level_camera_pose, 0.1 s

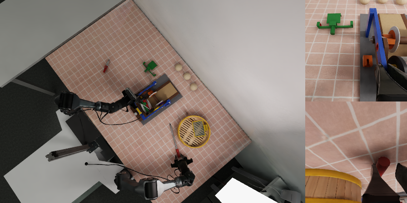R 181 1372 -181, -14 88 46, -97 -2 -25, 33. L -102 1301 229, 62 63 46, 60 0 -80, 8. Camera 1400, 0 99 14, 100 0 0
R545843205486588546403498475033 L474825307562563546560500420008

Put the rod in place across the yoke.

R546845206488588547403500475034 L474825307562563546560500420000
